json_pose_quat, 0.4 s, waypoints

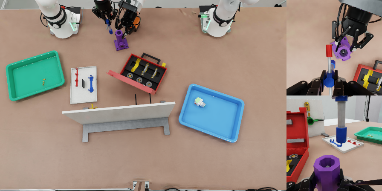R 112 -126 90, 83 -47 -29, -49 -87 0, 45. L 131 -170 236, 0 1 -100, 17 99 1, 21. Camera 850 35 1043, -33 -1 -94, 0 100 -1
{"right": {"position": [0.112, -0.126, 0.090], "rotation": [0.150, 0.778, -0.203, 0.576], "gripper": 0.045}, "left": {"position": [0.131, -0.170, 0.236], "rotation": [0.001, 0.087, 0.996, 0.003], "gripper": 0.021}}

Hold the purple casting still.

{"right": {"position": [0.113, -0.127, 0.090], "rotation": [0.151, 0.777, -0.205, 0.576], "gripper": 0.005}, "left": {"position": [0.122, -0.149, 0.231], "rotation": [0.001, -0.023, 1.000, 0.002], "gripper": 0.000}}
